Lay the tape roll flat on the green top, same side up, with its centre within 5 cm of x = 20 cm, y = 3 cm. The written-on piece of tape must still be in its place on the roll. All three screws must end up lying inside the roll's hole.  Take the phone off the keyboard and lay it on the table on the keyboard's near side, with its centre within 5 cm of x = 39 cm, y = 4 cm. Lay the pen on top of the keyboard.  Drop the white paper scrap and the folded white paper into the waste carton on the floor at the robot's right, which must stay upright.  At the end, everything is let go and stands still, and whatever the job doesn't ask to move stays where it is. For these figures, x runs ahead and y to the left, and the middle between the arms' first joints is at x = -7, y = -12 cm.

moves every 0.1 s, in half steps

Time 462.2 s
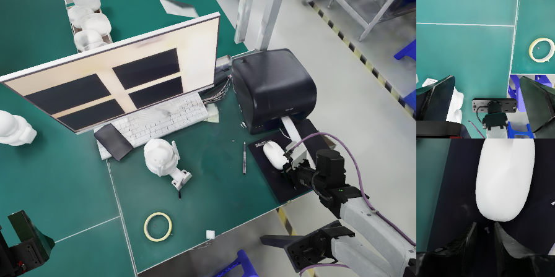C567 R569703300455571555577499564023 L410633241481589542592501539087

R507508492492502498500
R507508492494502499500
R505508491
R505508491
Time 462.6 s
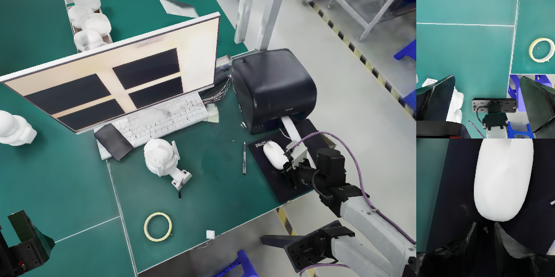C567 R569703300456571554577500563023 L410633241481589542592501539087

R503508490
R503508490
R502504492497500498494
R504502493497500498494
R502502492497500498480
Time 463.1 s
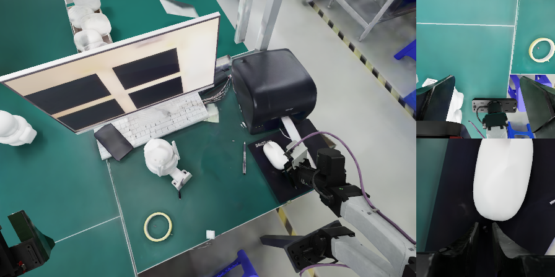C567 R570703300456572554577499564013 L410633241481589542592501539087

R501502494498500499483
R498502495498502499493
R498502495
R498502495
R500502496
R498462508517500503496
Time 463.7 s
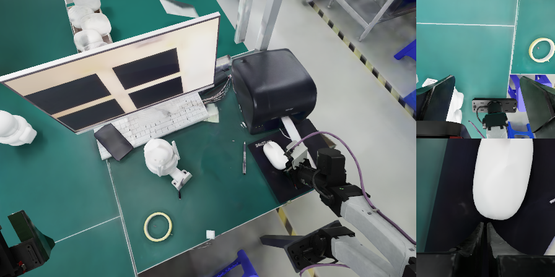C567 R570703300456572554577500564005 L410633241481589542592501539087

R495424520535500503496
R494404531545500505496
R493400542551500508496
R493434533533500507496
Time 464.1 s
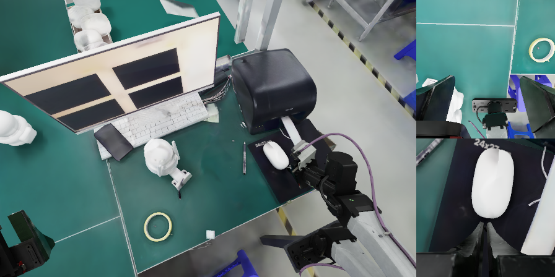C567 R570692301456562565578490562005 L410633241481589542592501539087

R493460526522498506496
R494472522516500504496
R494474522516498504496
R493474521516498504496
R493474521516498504496
R493474521516498504496
R493474521516498504496
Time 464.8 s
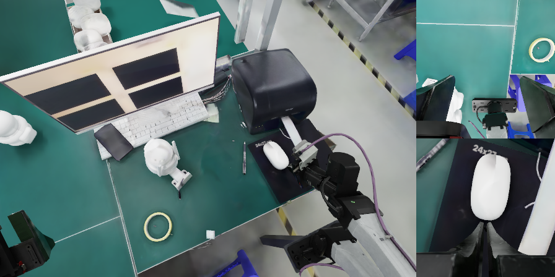C567 R570690302456560567578489562005 L410633241481589542592501539087

R494476519514498503496
R494482515511498501496
R495488509506498501496
R495494504
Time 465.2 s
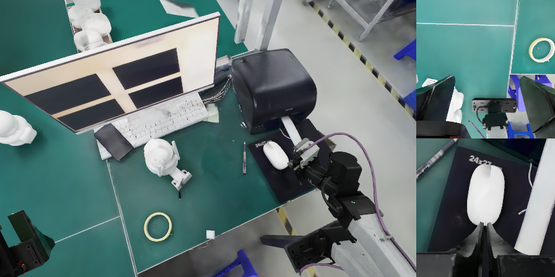C567 R570688304455556570578486561005 L410633241481589542592501539087

hold
hold
hold
hold
R482498492495494497496
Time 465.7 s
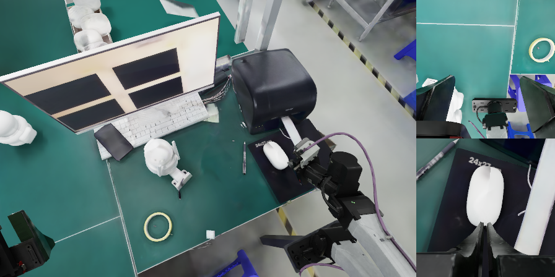C567 R569688304455556570578486561005 L410633241481589542592501539087

R463494484490488494496
R432486471479478488496
R415480464470476481496
R401482456464478475496
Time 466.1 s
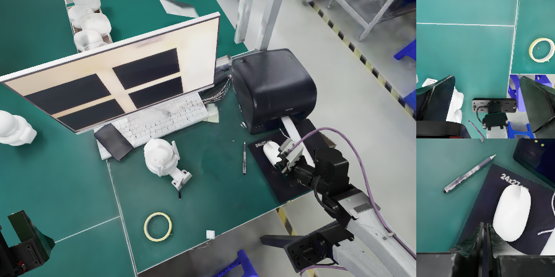C567 R554682300443560557564489576005 L410633241481589542592501539087

R400492446461482471496
R398504436460486469496
R396502435463490468496
R392500439469496469496
